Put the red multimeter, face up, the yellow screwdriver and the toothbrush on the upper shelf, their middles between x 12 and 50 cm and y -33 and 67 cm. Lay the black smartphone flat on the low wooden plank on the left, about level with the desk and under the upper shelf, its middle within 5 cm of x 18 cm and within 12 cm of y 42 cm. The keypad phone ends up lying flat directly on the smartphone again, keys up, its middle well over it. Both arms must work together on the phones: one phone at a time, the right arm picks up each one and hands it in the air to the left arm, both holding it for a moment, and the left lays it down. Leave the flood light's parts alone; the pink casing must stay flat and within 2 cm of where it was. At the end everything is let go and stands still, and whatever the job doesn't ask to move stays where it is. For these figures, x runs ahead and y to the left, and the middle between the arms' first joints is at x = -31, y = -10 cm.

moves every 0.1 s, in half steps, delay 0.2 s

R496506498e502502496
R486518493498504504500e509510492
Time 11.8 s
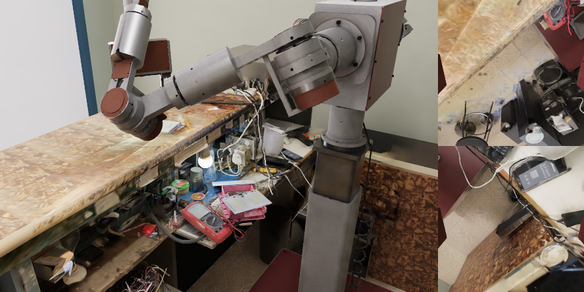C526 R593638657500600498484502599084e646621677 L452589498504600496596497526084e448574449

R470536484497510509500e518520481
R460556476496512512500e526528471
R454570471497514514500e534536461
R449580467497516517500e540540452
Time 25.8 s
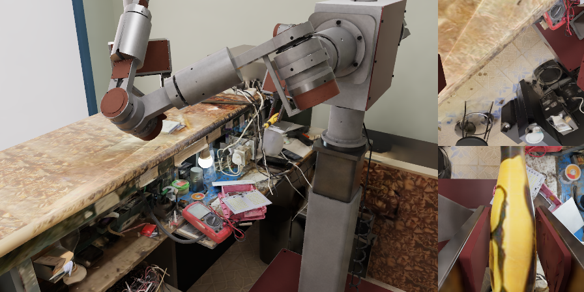C526 R547626569468588465420495560025e593621642 L452589498504600496596497526084e448574449

R385468529492546506490e476498442
R389474538493548504490e476496439
R396480543494550502490e479496440
R408488547494548499490e481494438
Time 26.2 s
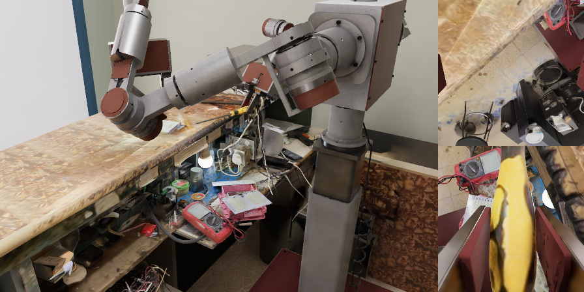C526 R522619574452584474446495584025e588621631 L452589498504600496596497526084e448574449

R424496548496544498490e484494441
R440504547497540495490e489494445
R456510542497536495490e490494449
R467512537498532494490e492494455
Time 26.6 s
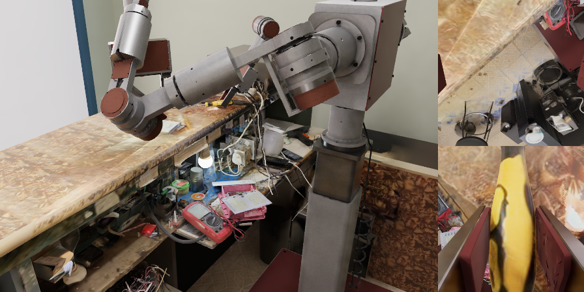C526 R503617585446584490478498598025e584619618 L452589498504600496596497526084e448574449

R477514530500524493490e492492462
R486510519499516496490e494494473
R492506510501510497490e497496485
R498502504e498498494
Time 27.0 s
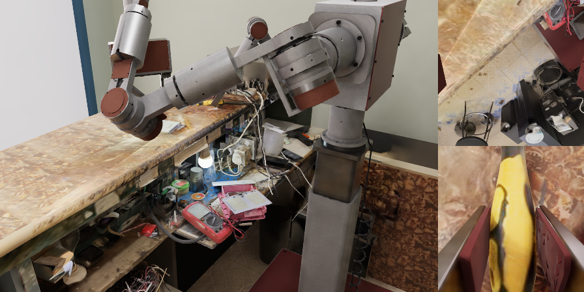C526 R496620592449586501500499600025e582618609 L452589498504600496596497526084e448574449

hold
hold
hold
hold
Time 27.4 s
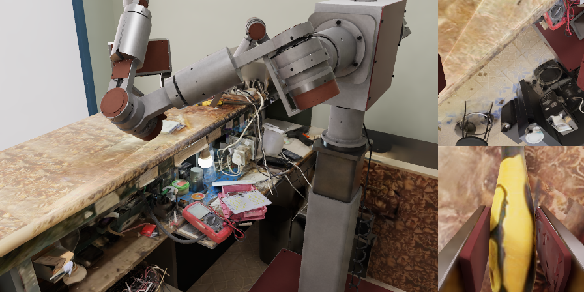C526 R496620593450586502503499600025e582618608 L452589498504600496596497526084e448574449

R500502500
R500504500
R500506500e496498534
R500506500e496496544
R499504503
R498504501
R500506500
R500506500e498496530
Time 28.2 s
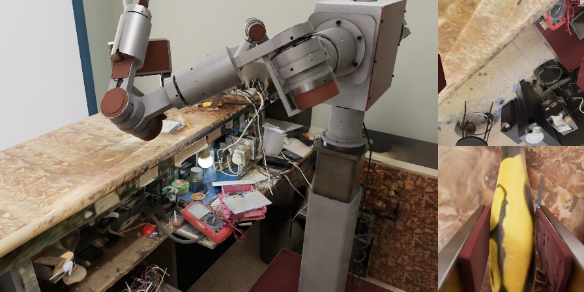C526 R496621593450587502503500600025e582617613 L452589498504600496596497526084e448574449

R500504500e496494537
R498504504
R501506502
R501506502
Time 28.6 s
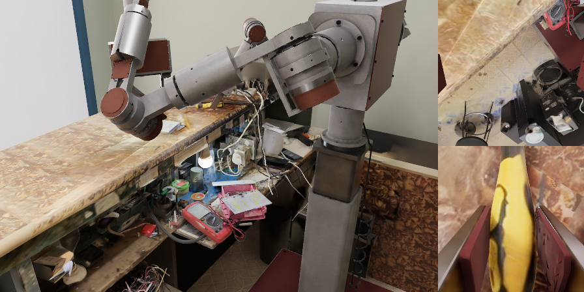C526 R496623592450587502503500600025e582617617 L452589498504600496596497526084e448574449

R500506500e499496520
R499504498e497494524
R499504503
R501506502
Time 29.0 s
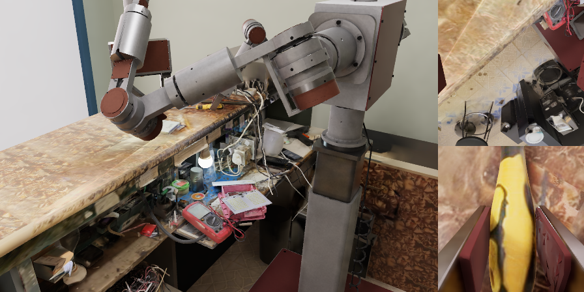C526 R496624592450587502503500600025e582617619 L452589498504600496596497526084e448574449

R500506500
R500506500
R500504500e498496516
R500500500
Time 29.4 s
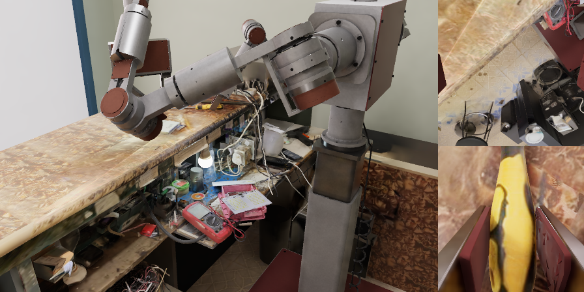C526 R495624593450586502503499600025e582617620 L452589498504600496596497526084e448574449

hold
hold
hold
R500498500500500500517
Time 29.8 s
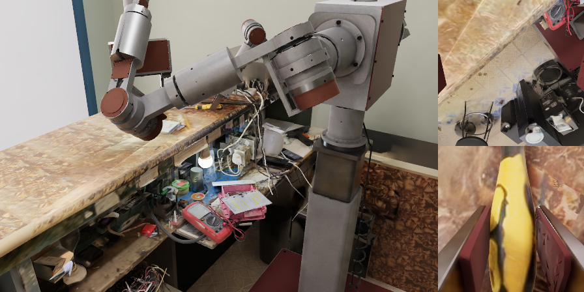C526 R495624593449586502503500600025e582616622 L452589498504600496596497526084e448574449

R500496500500500500517
R500498500500500500510
hold
R525462498
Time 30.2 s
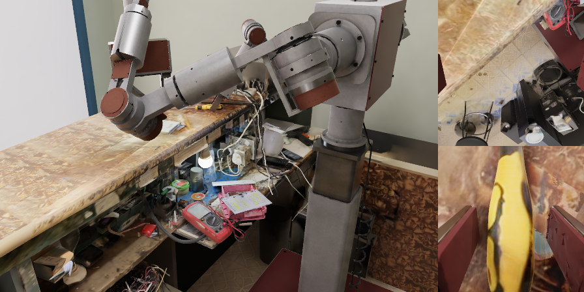C526 R495624593449586502503500600042e581616622 L452589498504600496596497526084e448574449

R550424496
R529450497
R504488499
hold
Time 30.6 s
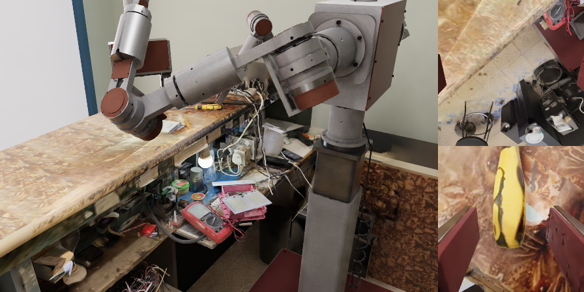C526 R501616593450587503503499600042e579614622 L452589498504600496596497526084e448574449

hold
R509496489502492503500e503502505
R537494458510468508500e511508519
R575500426522440512500e519514536
R612514408531422513500e526518545
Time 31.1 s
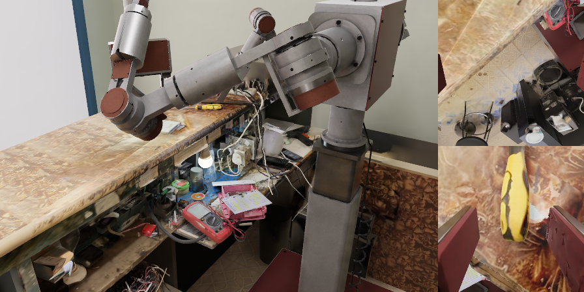C526 R504614590448585500497498600042e579614624 L452589498504600496596497526084e448574449

R635532415533418509500e528518546
R631542434528430506500e527516540
R588534463518456502500e518510527
R534514489507484500500e507504510
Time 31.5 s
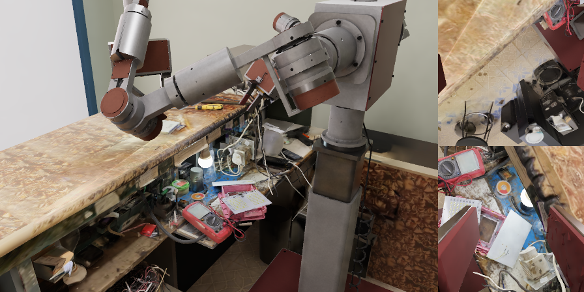C526 R528618572444582487445475580042e584617632 L452589498504600496596497526084e448574449

R506502498
hold
hold
hold
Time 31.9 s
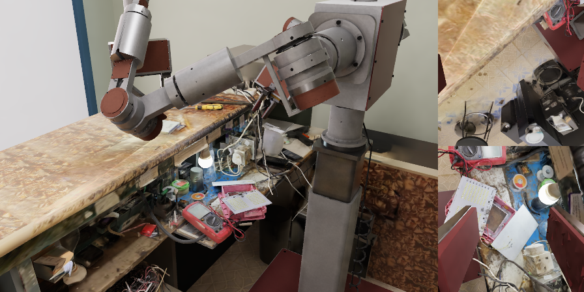C526 R536621568446583484435471570042e587619635 L452589498504600496596497526084e448574449

R505512504498500497500e513510506
R517546511492498491500e547538517
R535586517486498483500e594568529
R559618521483498478500e635582533
R581634521479498476500e666582533
R596632518479500476500e678568528
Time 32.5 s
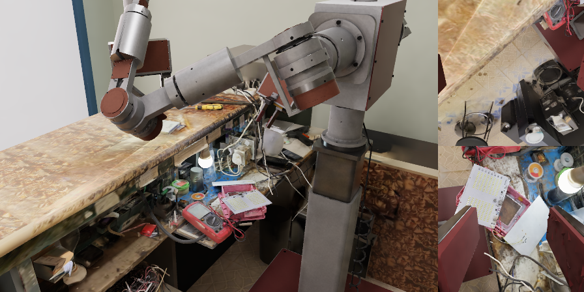C526 R542635571454586477431481570042e601627638 L452589498504600496596497526084e448574449

R602620516482502476500e670548521
R590592512485500481500e640528512
R558554507491500489500e589514508
R523520502e534504501
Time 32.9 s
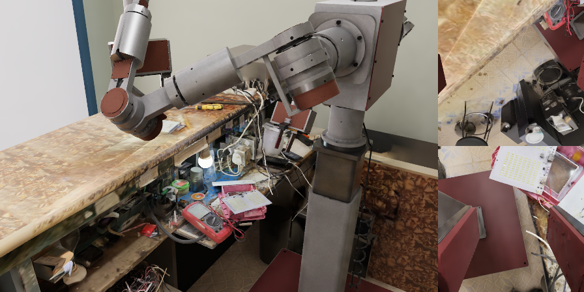C526 R562660574469588464429504570042e633641644 L452589498504600496596497526084e448574449

R506504501
hold
hold
hold
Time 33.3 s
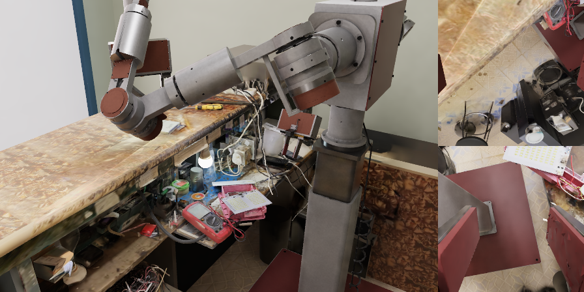C526 R567665574472588462429508570042e645642645 L452589498504600496596497526084e448574449

hold
R497516514500504500500e515500504
R491562559501510497500e556494523
R498614619504518495500e600484542
R518646671510524493500e628472552
R543652695516524494500e630460550
R558630685518520495500e613458543
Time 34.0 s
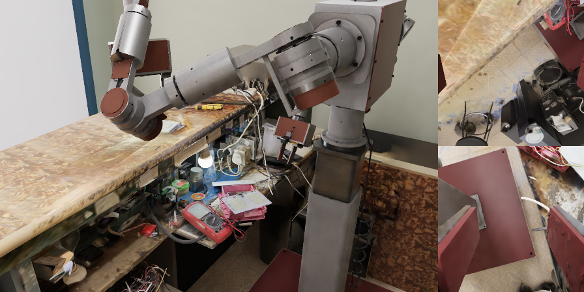C526 R566682592470589466436507577042e658640650 L452589498504600496596497526084e448574449

R550580625514512496500e570468526
R524530551506506498500e528486510
R506504508
hold
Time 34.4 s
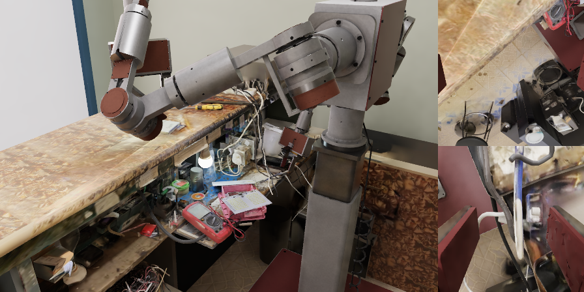C526 R575705624469593480446501584042e678633658 L452589498504600496596497526084e448574449

hold
hold
R500502500500500500482
R500504500500500500482
R500506500500500500494
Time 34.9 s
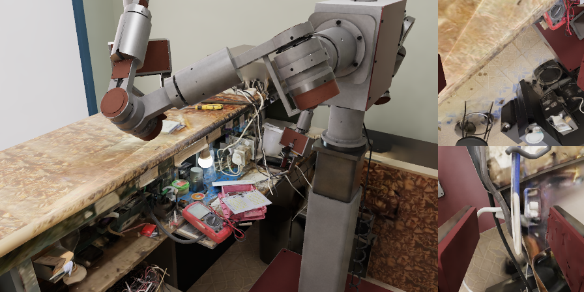C526 R575705625469593480447500585036e678633658 L452589498504600496596497526084e448574449

R498506501
R500506500
R500504500
R499504503
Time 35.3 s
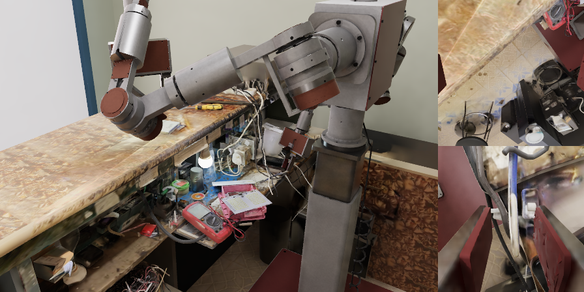C526 R575705625468593480447500585025e678633658 L452589498504600496596497526084e448574449

R498506501
R500506500
R500504500
R500504500
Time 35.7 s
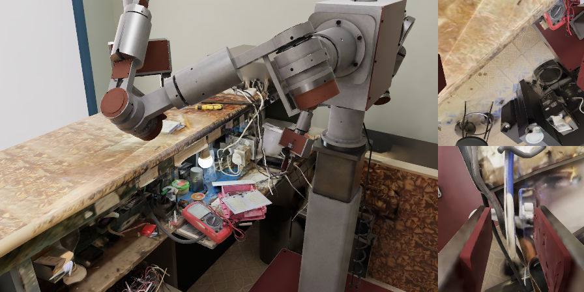C526 R574706625468593480447500585025e678633658 L452589498504600496596497526084e448574449

R498504501
R498506501
R500506500
R500504500
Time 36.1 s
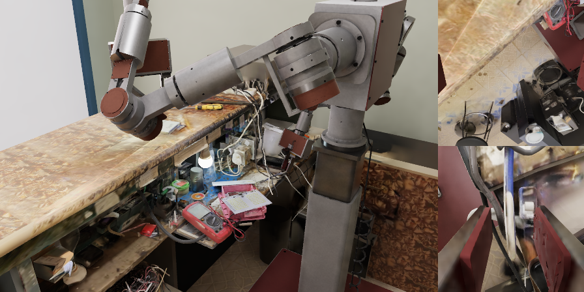C526 R574707625468593480447500585025e678633658 L452589498504600496596497526084e448574449

R500504500
R500506500
R500506500
R498504501
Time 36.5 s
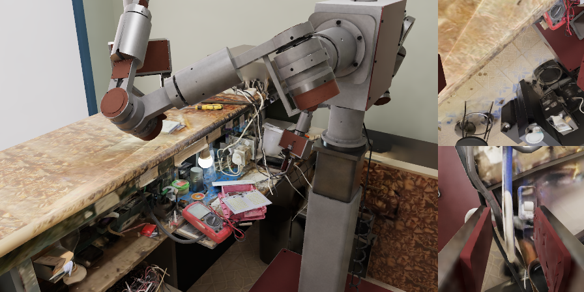C526 R574708626468593480447500585025e678633658 L452589498504600496596497526084e448574449

R498504501
R500504500
hold
hold
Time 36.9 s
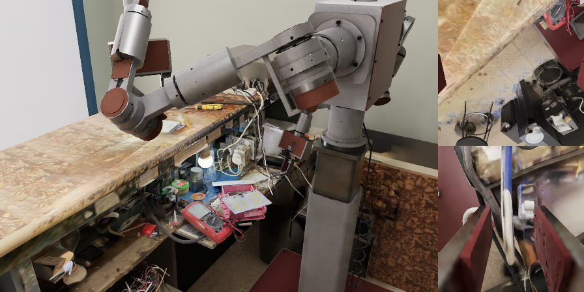C526 R574709626468593480447500585025e678633657 L452589498504600496596497526084e448574449

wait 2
R500500500500498500475
R499500498500498500475
R500500500500500500494
R500500500500500500494
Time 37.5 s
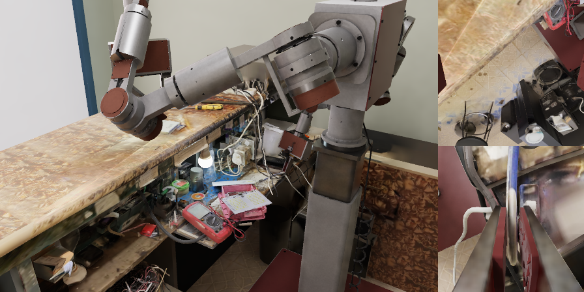C526 R574709625468593480446500584006e678633657 L452589498504600496596497526084e448574449

R500500500500500500494
R508478504507500488494
R514456510515502476494
R506472506510500486494
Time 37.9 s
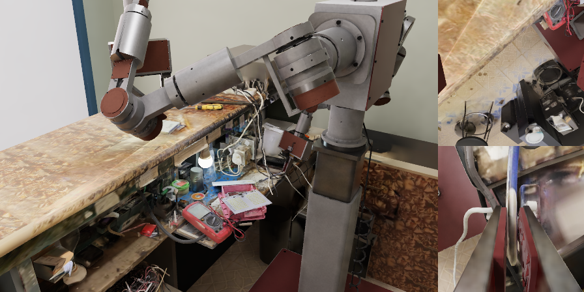C526 R575709626471594481447501585006e677633657 L452589498504600496596497526084e448574449

R498492501
hold
hold
hold
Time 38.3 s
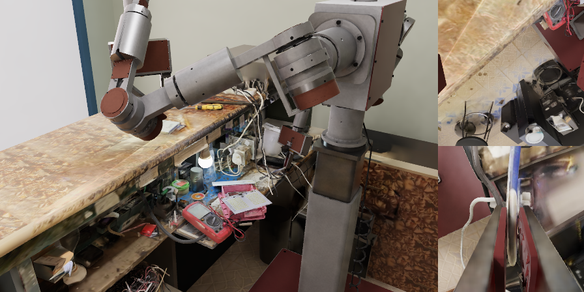C526 R576704626477596486447500585006e671634659 L452589498504600496596497526084e448574449

hold
R504496502501500497494e496498505
R518482505502498489494e483492521
R538464513506498479494e469482540
R554450527511498473494e459472554
R565442540516498470494e456464560
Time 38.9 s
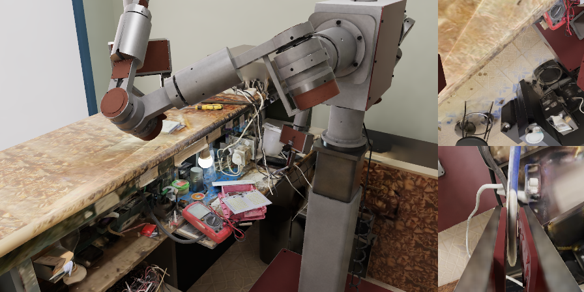C526 R580701627484598487447503585006e669633662 L452589498504600496596497526084e448574449

R572438553519500468494e455460559
R569438557521500469494e461460553
R558446550519500478494e470466542
R535466534513500487494e483478526
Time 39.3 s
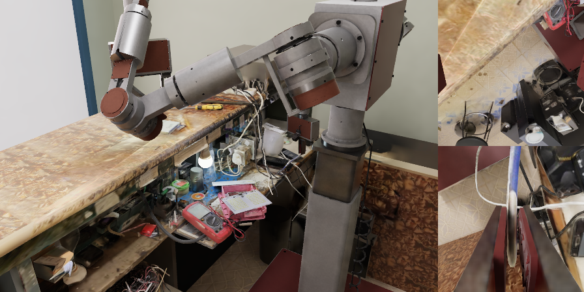C526 R595689636508600499448505585006e660626673 L452589498504600496596497526084e448574449

R512488514506500494494e494492509
hold
hold
hold
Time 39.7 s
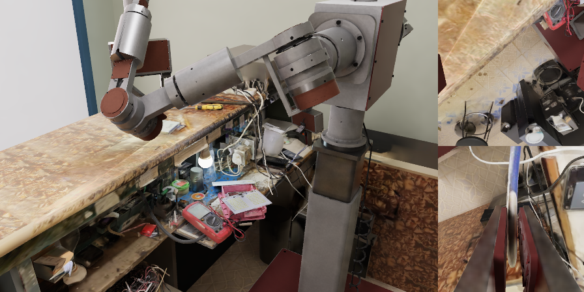C526 R601683642517598506448503585006e656622678 L452589498504600496596497526084e448574449

hold
R485488481495500503494e489504498
R444458434484502513494e453514483
R405416376472502519494e409526464
R388374332461498524494e370530445
R395340310453494527494e353522427
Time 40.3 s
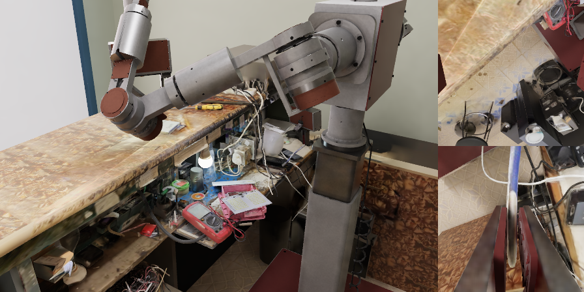C526 R594677631512599498449508586006e649624675 L452589498504600496596497526084e448574449

R424320310451490523494e349512413
R459318330453484519494e356500406
R487338365461482517494e377490409
R505374403472484512494e407486425
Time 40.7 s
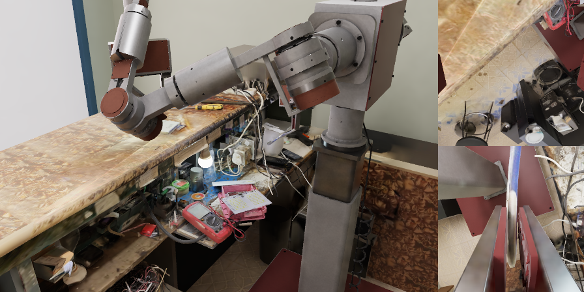C526 R575642592496593464443527577006e620628660 L452589498504600496596497526084e448574449

R509426446484490508494e445488453
R504472481493496504494e481496482
R499496496
hold
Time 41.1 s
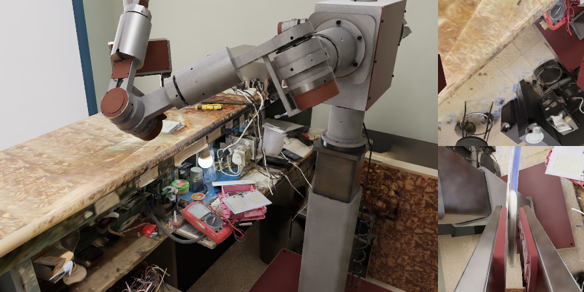C526 R575619575493585448434535566006e602625647 L452589498504600496596497526084e448574449

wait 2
R494498499e496498498
R476496497500506500494e490496492
R454494492500512500494e483494485
R432492488499518503494e474494476
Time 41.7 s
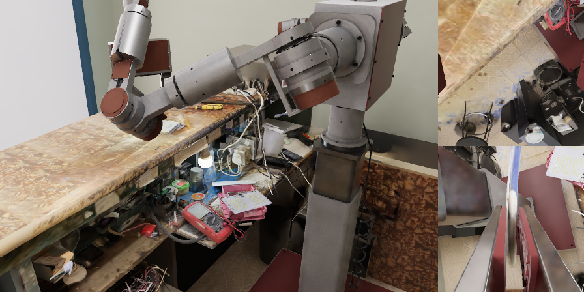C526 R574619575492585447434535567006e601625646 L452589498504600496596497526084e448574449

R415492487499522503494e470492469
R400492487501526502494e466488463
R389494488503530501494e461486459
R384496488503530501494e459484453
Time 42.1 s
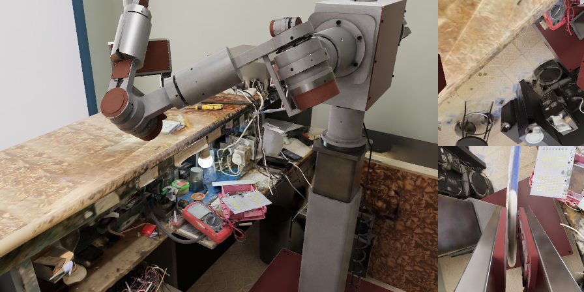C526 R557617573483585449445535576006e596624640 L452589498504600496596497526084e448574449

R384500491506532501494e461482449
R384504496510534501494e459478446
R389506499512532499494e460476443
R397510501513530498494e464474442
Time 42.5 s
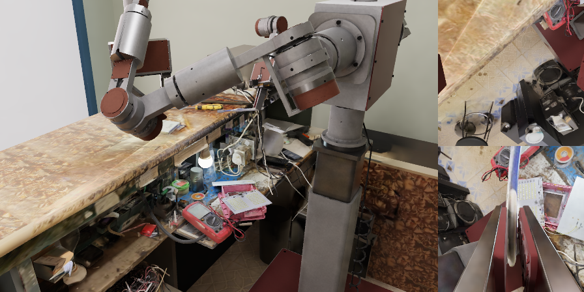C526 R532617571471586458465531588006e587620630 L452589498504600496596497526084e448574449

R408512503516530499494e467474443
R418512507519528499494e469474443
R428512507519524499494e473474446
R440510507519520499494e478476450
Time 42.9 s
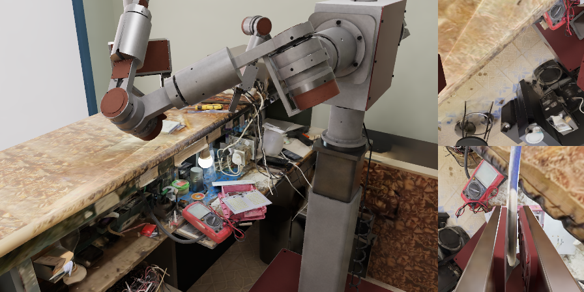C526 R510620572464590476488521597006e580615618 L452589498504600496596497526084e448574449

R452508508518518498494e482478455
R462506508516516499494e486480461
R473504506514512500494e491486468
R482504505512508499494e494490477
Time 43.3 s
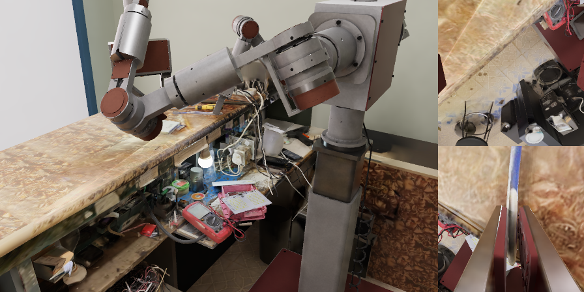C526 R498622574463593495504507600006e575609608 L452589498504600496596497526084e448574449

R489502502507504500494e497494485
R496500501e503502483
Re507506481
Re507508481
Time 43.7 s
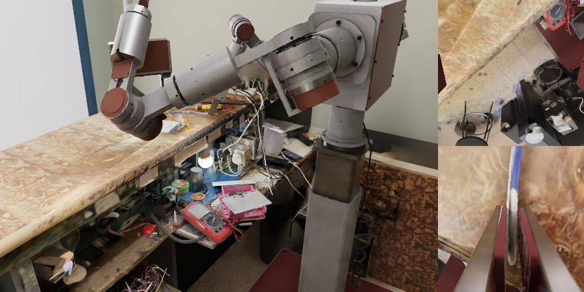C526 R494623575463593504509500600006e573607606 L452589498504600496596497526084e448574449

Re507508481
Re506508479
hold
R500504500
R500504500
R500504500
R500506500e498498518
R501506502e497498521
R498504504
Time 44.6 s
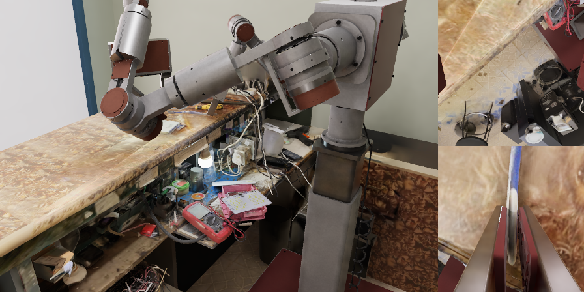C526 R494624575463593504508500600006e573607606 L452589498504600496596497526084e448574449

R498504501
R501504502
R501504502
R500506500
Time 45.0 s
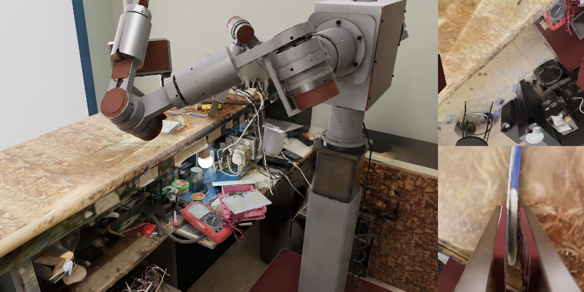C526 R494625575463593504508500600006e573607608 L452589498504600496596497526084e448574449

R500500500
R500500500
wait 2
R500498500500500500520
R500496500500500500520
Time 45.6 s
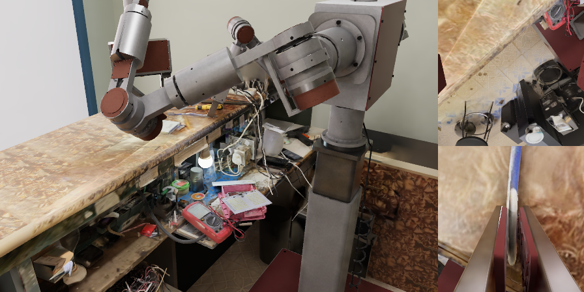C526 R494625575462593504508499600006e573607608 L452589498504600496596497526084e448574449

R500498500500500500509
hold
R512470499500500500509
R523442499500500500509
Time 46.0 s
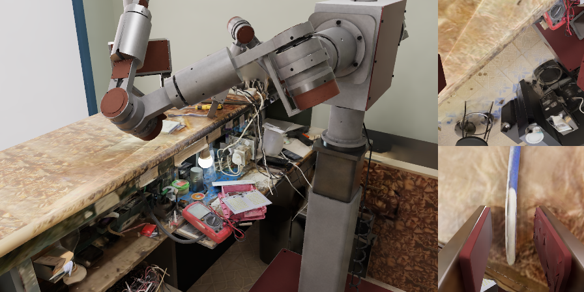C526 R494625575463593504508499600025e572606608 L452589498504600496596497526084e448574449

R521452498500500500520
R518470498500500500518
R515476497500500500522e492488510
R513478498500500500518e492488513
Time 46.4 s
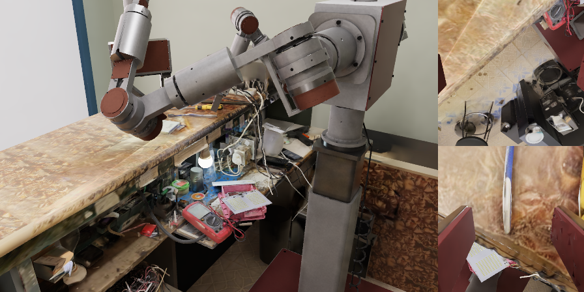C526 R498617575463593504509499600049e570603608 L452589498504600496596497526084e448574449

R507488500500498500505
hold
hold
hold
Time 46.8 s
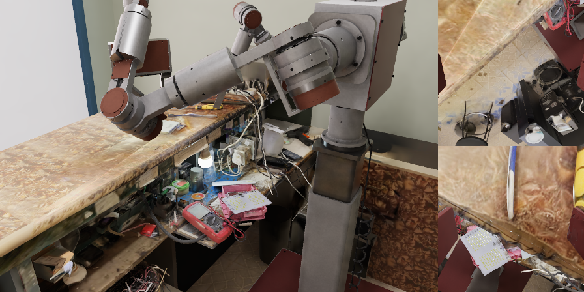C526 R500613574463593503508500600069e569601609 L452589498504600496596497526084e448574449

L512528499493498497500e503516505
L541596497474494493500e516556516
L583668488455492489500e534602526
L625702472446496488500e554632527
L646694456448502491500e569636521
